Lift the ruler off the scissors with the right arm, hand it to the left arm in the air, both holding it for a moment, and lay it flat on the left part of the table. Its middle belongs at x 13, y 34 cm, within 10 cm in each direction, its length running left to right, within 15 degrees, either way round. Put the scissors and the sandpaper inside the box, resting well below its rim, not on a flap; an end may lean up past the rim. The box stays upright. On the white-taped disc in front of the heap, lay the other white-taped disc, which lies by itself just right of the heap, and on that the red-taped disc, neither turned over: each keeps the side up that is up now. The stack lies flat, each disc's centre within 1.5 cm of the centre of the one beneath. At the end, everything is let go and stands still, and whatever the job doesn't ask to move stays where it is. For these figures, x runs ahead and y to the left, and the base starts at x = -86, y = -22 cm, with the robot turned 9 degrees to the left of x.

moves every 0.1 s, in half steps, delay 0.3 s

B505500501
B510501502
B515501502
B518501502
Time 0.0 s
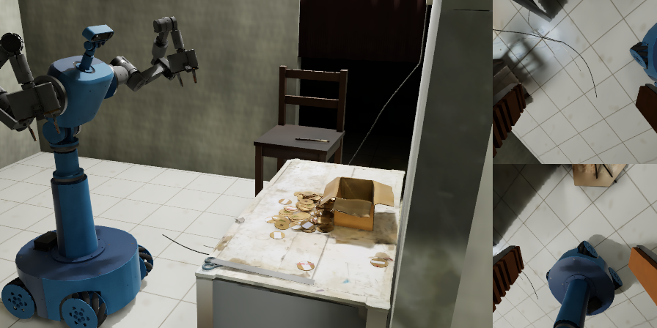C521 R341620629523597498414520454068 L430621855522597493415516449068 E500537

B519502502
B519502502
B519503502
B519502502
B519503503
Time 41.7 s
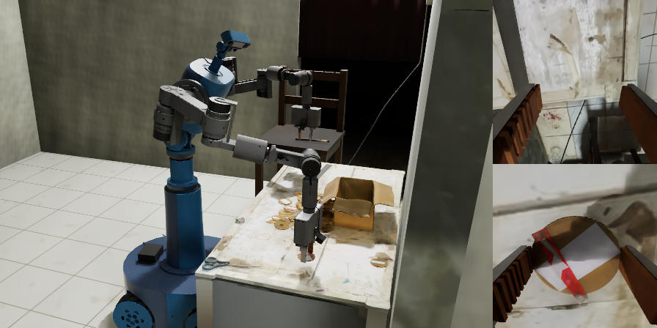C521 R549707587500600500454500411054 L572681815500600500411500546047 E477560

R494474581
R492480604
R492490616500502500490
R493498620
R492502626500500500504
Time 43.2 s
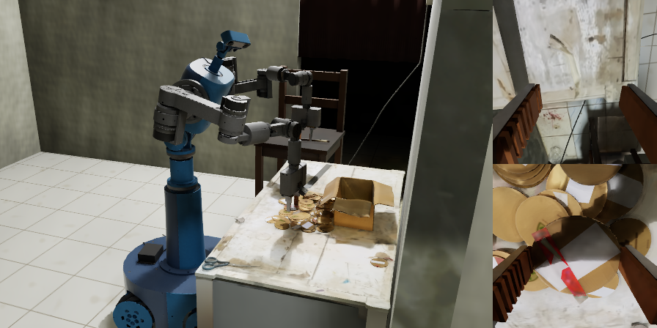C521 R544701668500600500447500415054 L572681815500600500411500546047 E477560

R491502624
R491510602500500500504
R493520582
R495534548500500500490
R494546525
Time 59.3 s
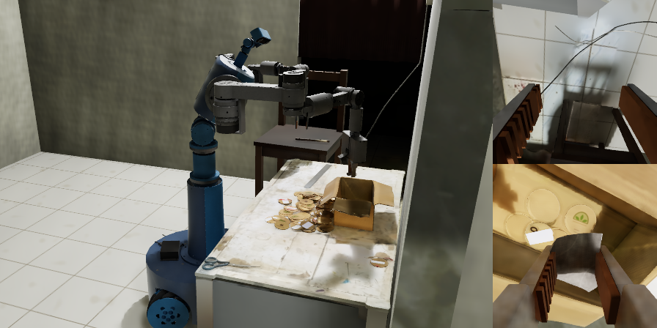C521 R604678688500600500487500599022 L573681866500600500402500522047 E477560

R518540492500522500500
R517560493
R509584495
R502602499
R498596501
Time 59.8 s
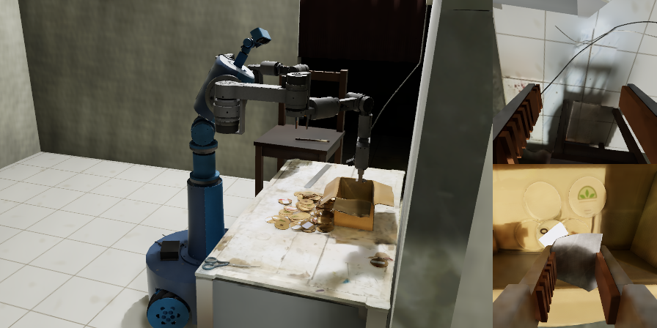C521 R611684684500600500525500597022 L573681866500600500402500522047 E477560

R498580501
R498556501
R499538503
R500524500
R500518500
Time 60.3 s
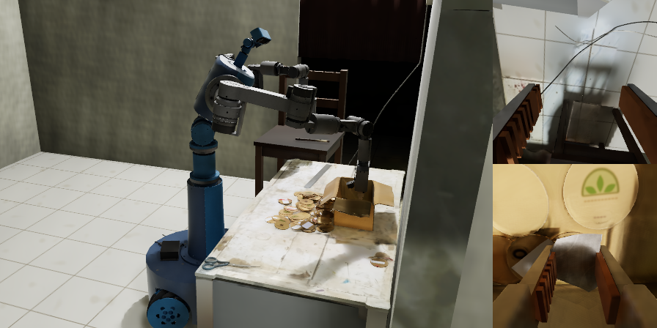C521 R612706684500600500526500597022 L573681866500600500402500522047 E477560

R500510500
R498504501
hold
hold
hold
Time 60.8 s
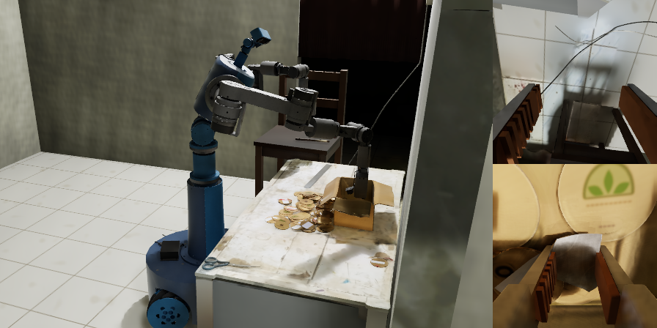C521 R612712684500600500525500597022 L573681866500600500402500522047 E477560

hold
R503500501500500500522
R500500500500500500522
R500500500500500500506
hold
hold
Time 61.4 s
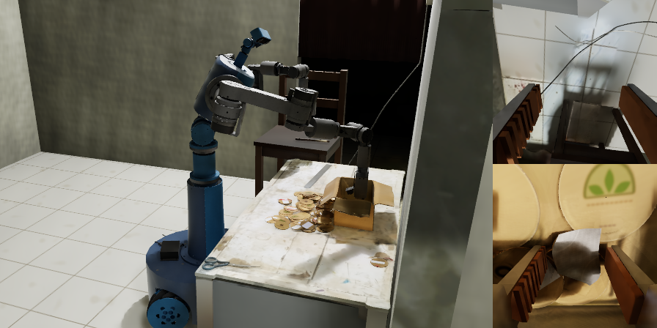C521 R612712684500600500525500597040 L573681866500600500402500522047 E477560

hold
R500490500
R500480500
R500458500
R500440500
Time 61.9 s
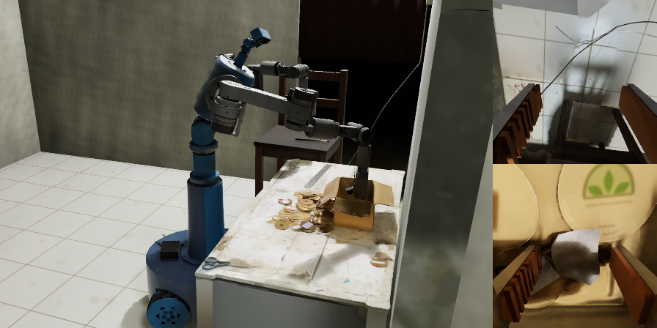C521 R612711684500600500525500597044 L573681866500600500402500522047 E477560

R502414499
R501396497
R498400494
R495412491
R483436474500498500500
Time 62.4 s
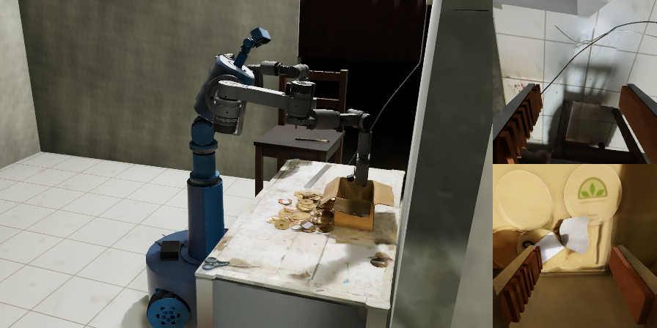C521 R611696685500600500525500597044 L573681866500600500402500522047 E477560

R471456461500496500500
R452480435500494500500
R441494418500492500500
R433500406500492500500
R427500401500492500500
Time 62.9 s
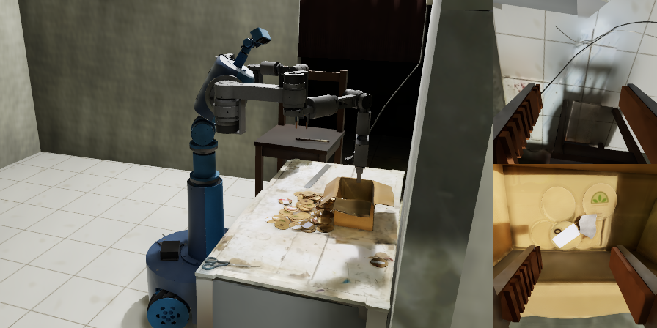C521 R608679680500600500523500597044 L573681866500600500402500522047 E477560

R426502398500492500500
R426502398500492500500
R425502400500494500500
R425502400500494500500
R425502400500492500500
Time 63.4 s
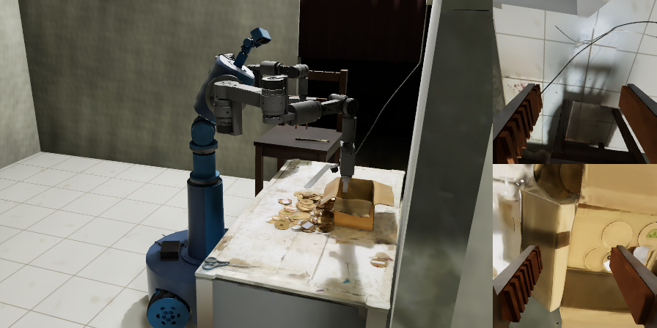C521 R590678657500600500514500599044 L573681867500600500402500522047 E477560

R425500400500492500500
R425500400500494500500
R425502402500494500500
R423504403500492500500
R419504404500492500500
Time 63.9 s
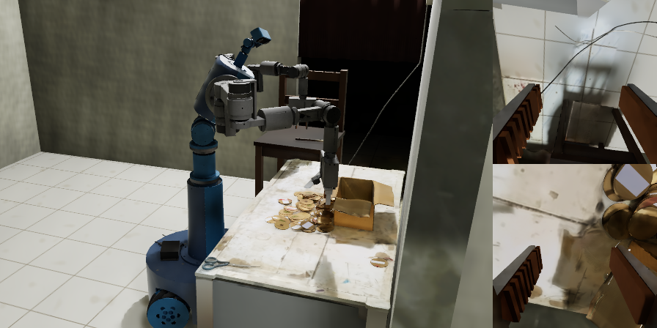C521 R568678628500600500503500600044 L573681866500600500402500522047 E477560

R414510412500494500500
R408516420500494500500
R399522433501496502500
R392526444
R388534458
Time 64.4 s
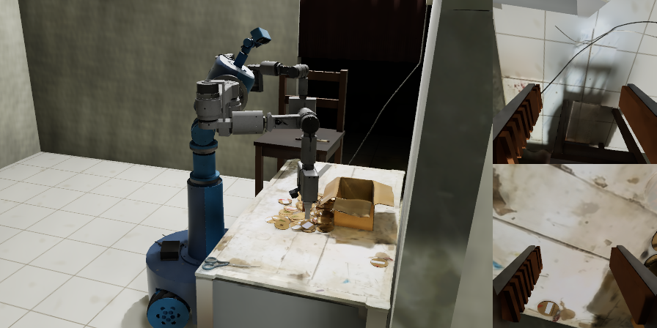C521 R547680604500600500494500600044 L573681866500600500402500522047 E477560

R385540469
R383542480
R383544487
R381546489
R379544490
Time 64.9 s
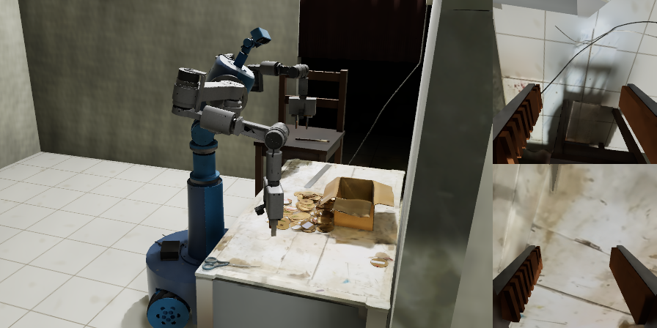C521 R522688593500600500492500600044 L573681866500600500402500522047 E477560

R391544488
R411542491499504503500
R446526494
R467536494
R473554496
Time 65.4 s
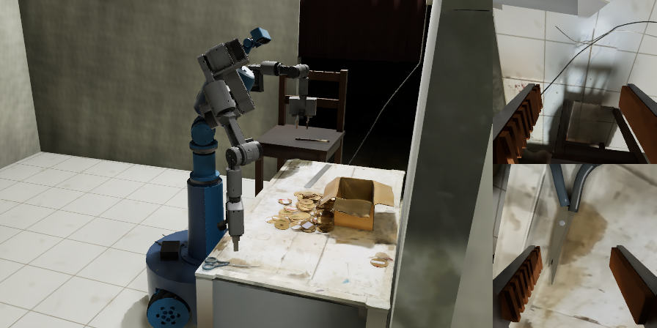C521 R491701591501600501491499600044 L573681866500600500402500522047 E477560

R482546502
R492530502
R498514501
R500504500
hold
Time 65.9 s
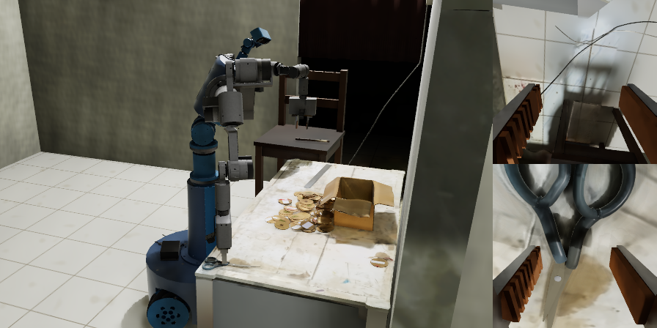C521 R484711591501600501493499600044 L573681866500600500402500522047 E477560

hold
hold
R499502498
R499504498
R501504497
R501504497
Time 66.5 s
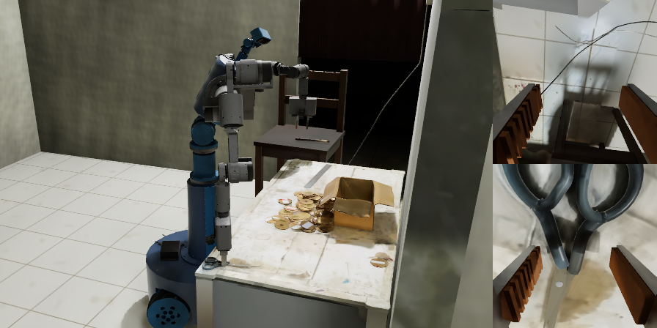C521 R484712590500600501493499600044 L573681866500600500402500522047 E477560

R501504497
R501504497
R499504498
R499504496
R501504497
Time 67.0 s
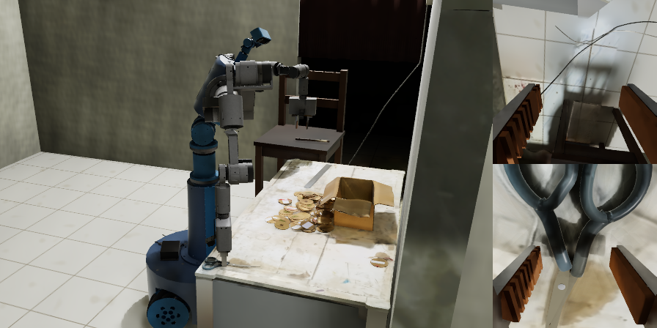C521 R484713590500600501493499600044 L573681866500600500402500522047 E477560

R500504500
R500504500
R499504498
R500504500
R500506500
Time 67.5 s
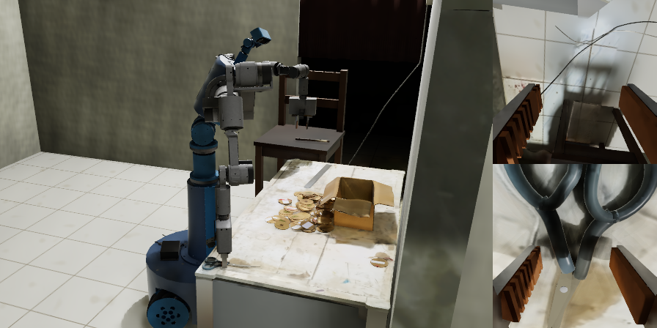C521 R484714589501600501493499600044 L573681866500600500402500522047 E477560

R500506500
R500504500
R500504500
R500500500
R500500500500500500505
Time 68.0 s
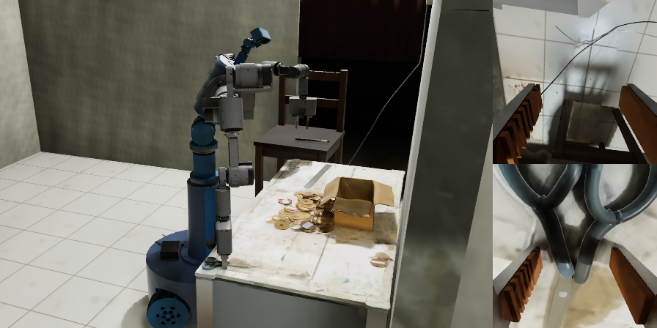C521 R484715589501600501493499600044 L573681866500600500402500522047 E477560

R500500500500500500505
hold
R500500500500500500460
R500500500500500500460
R500500500500500500470
R500500500500500500470
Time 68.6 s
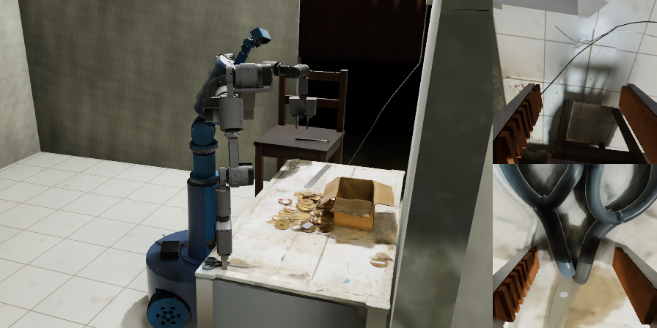C521 R484715589500600501493499600039 L573681866500600500402500522047 E477560

R500500500500500500470
R500490500
R500480500
R500452500
R500426500
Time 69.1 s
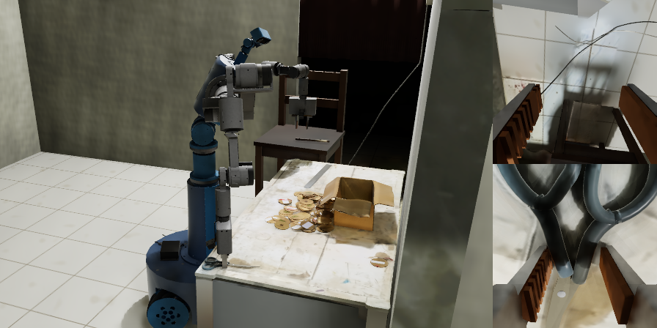C521 R484715589500600501493499600031 L573681866500600500402500522047 E477560

R501450496
R501486496
hold
hold
R509496501500498500490
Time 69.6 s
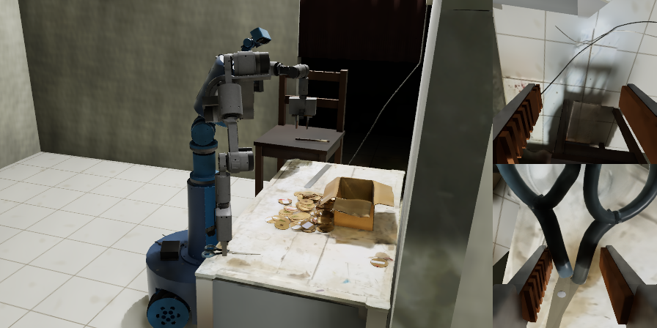C521 R484704589501600501493499600031 L573681866500600500402500522047 E477560

R518492503500496500490
R539482502500488500490
R556474503500484500490
R583464503499478498490
R600456504499474498490
R612450502497470497490
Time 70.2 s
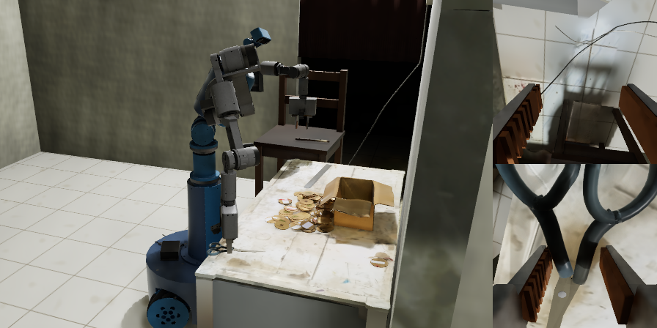C521 R490701590500600502489498599030 L573681866500600500402500522047 E477560

R618448507497470497490
R619450512499470496490
R619452517499472498490
R615456531499470498490
R615460543499468498490
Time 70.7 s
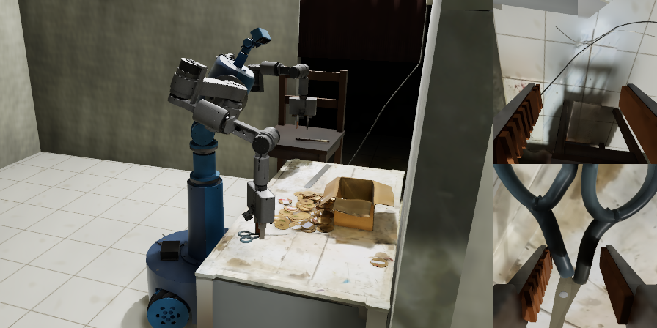C521 R515689592499600501466499594030 L573681866500600500402500522047 E477560

R607470558500468500490
R602476570500466500490
R593484582500466500490
R587492590500468500490
R580496594500468500490
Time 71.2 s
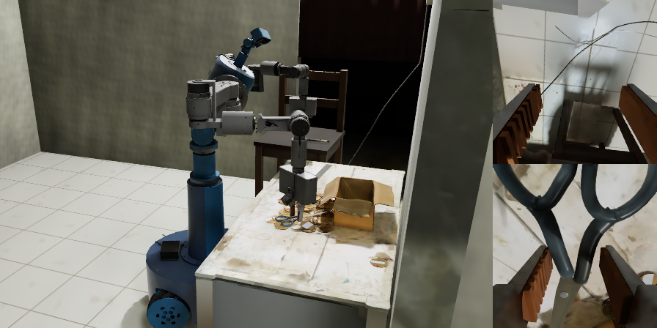C521 R544679602500600500441500581030 L573681866500600500402500522047 E477560

R575498598500468500490
R573500598500470500490
R573500598500470500490
R576500600500468500490
R577500602500468500490
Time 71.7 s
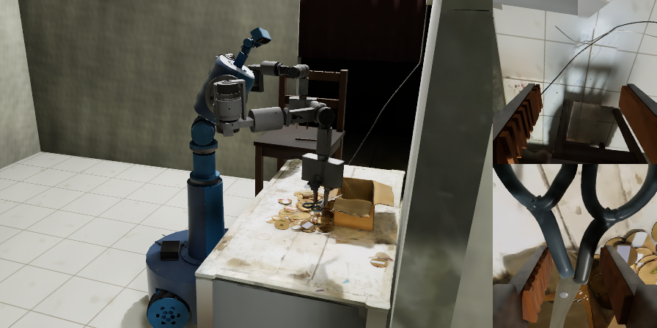C521 R566677626500600500421500561030 L573681866500600500402500522047 E477560

R575500602500468500490
R572500601500468500490
R572500599500470500490
R572500599500470500490
R564506589500472500490
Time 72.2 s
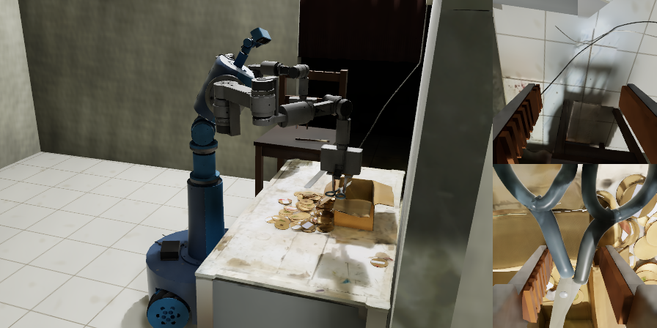C521 R584677649500600499408500539030 L573681866500600500402500522047 E477560

R553514575500476500490
R536534554500484500490
R522552537501492502490
R510574518
R502590508
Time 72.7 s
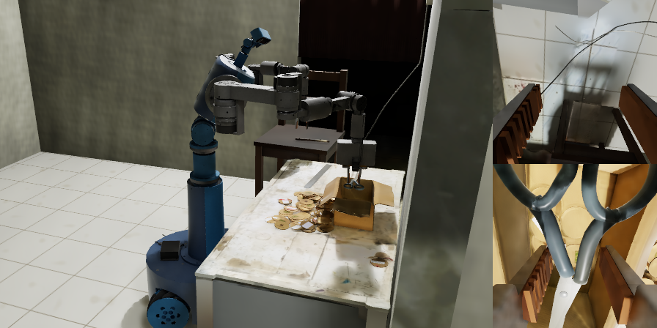C521 R602680673500600500401500513030 L573681866500600500402500522047 E477560

R499582503
R498566501
R498544501
R498530501
R500522500
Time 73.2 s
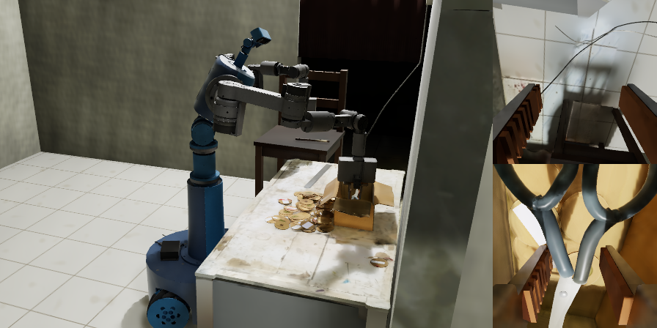C521 R604699677499600500401499511030 L573681866500600500402500522047 E477560

R500518500
R500510500
hold
hold
hold
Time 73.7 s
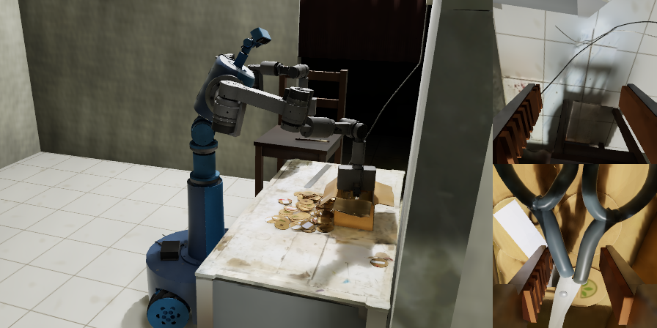C521 R604705677499600500401499511030 L573681866500600500402500522047 E477560

R500500500500500500518
R500500500500500500518
R500500500500500500510
hold
hold
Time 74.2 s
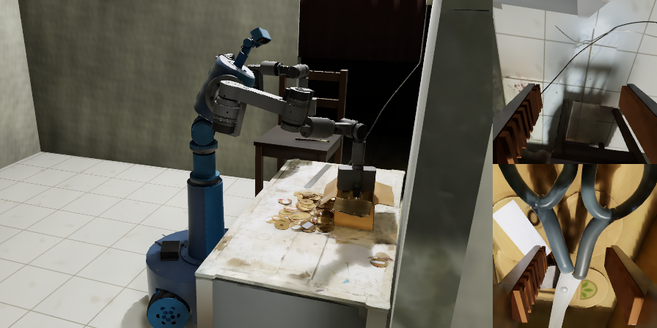C521 R604706677499600500401499511043 L573681866500600500402500522047 E477560

hold
R500488500
R500478500
R500452500
R500432500
R499408498
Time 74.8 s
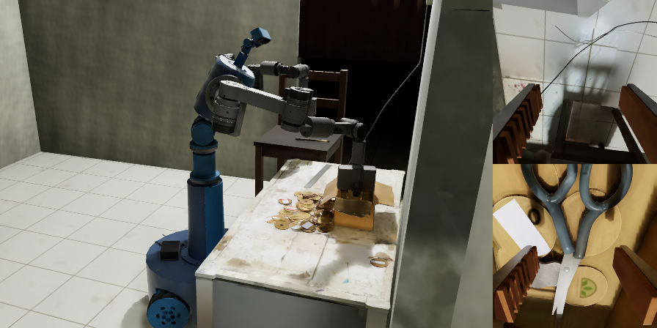C521 R604704677499600500401499510048 L573681866500600500402500522047 E477560

R499392498
R485406492
R469424487
R441448473
R420466465
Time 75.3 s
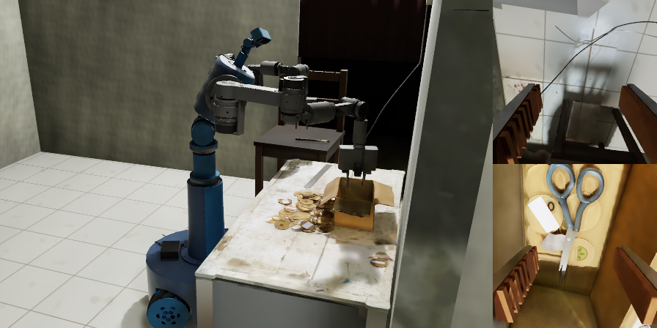C521 R603683677499600500400499510048 L573681866500600500402500522047 E477560

R402478455
R393482452
R407486458
R426490465
R451494478
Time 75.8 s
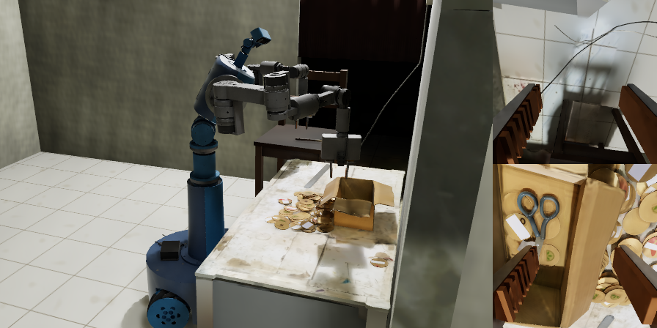C521 R587673671499600500400499509048 L573681867500600500402500522047 E477560

R470496486
R487496493
hold
hold
hold
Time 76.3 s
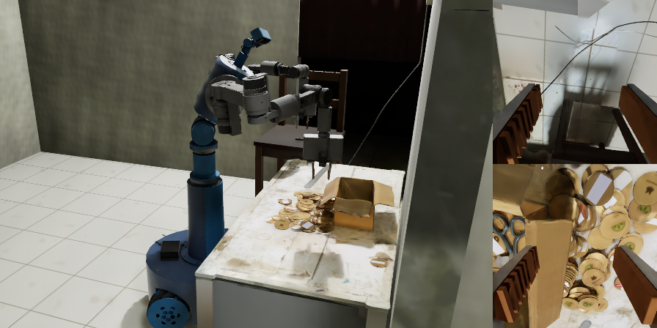C521 R569670663499600500400499510048 L573681866500600500402500522047 E477560

hold
hold
hold
hold
hold
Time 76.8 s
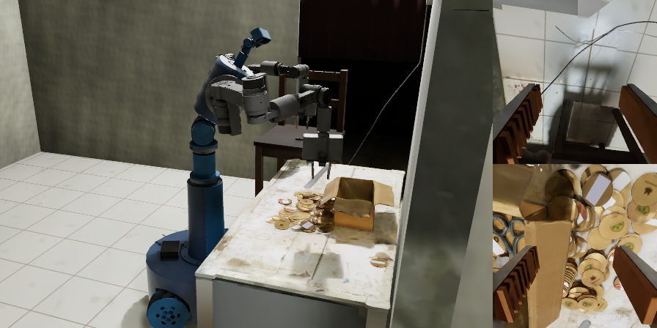C521 R569670662499600500400499510048 L573681866500600500402500522047 E477560

hold
hold
hold
hold
hold
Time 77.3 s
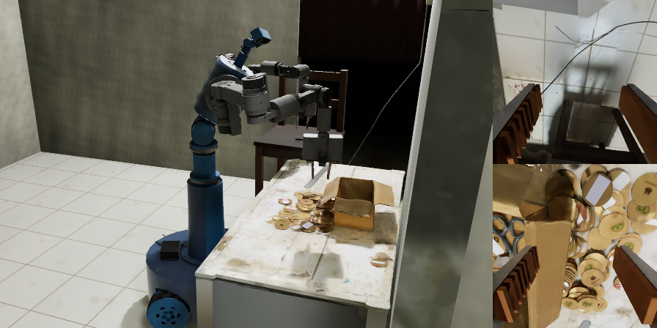C521 R569670662499600500401499510048 L573681866500600500402500522047 E477560

hold
